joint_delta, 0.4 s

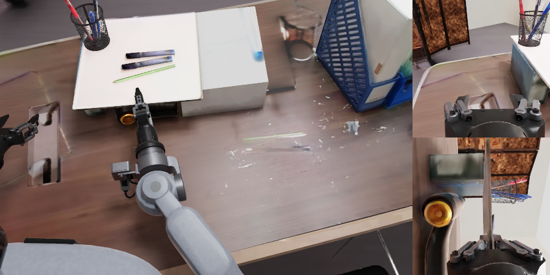R joints -55 76 -10 100 -78 -25 -8, 585 17 119, 96 28 0, 0 0 100, 9. L joints 15 -10 50 -129 -84 -4 -54, 502 294 125, 88 4 -47, 5 -100 0, 75. Camera -2 -199 861, 52 4 -85, 3 -100 -3

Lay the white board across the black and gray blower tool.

R486495498517498493495517 L500500500500500500500501
